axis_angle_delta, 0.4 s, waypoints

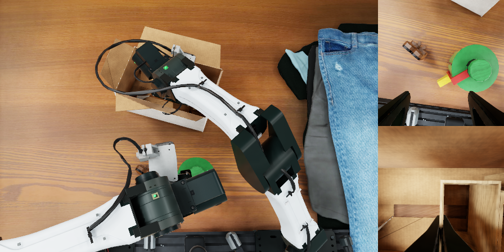R 405 42 63, 35 -9 -93, -30 -95 -3, 3. L 133 64 174, 36 2 -93, 16 -99 4, 62. Camera 29 35 866, 32 -3 -95, -1 -100 2

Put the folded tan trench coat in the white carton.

right position: -0.2 -0.2 -0.3; rotation: -0.87 0.49 -0.02 1.2; gripper: 0.0
left position: 0.1 0.4 -0.3; rotation: 0.91 -0.37 0.17 1.9; gripper: 6.2
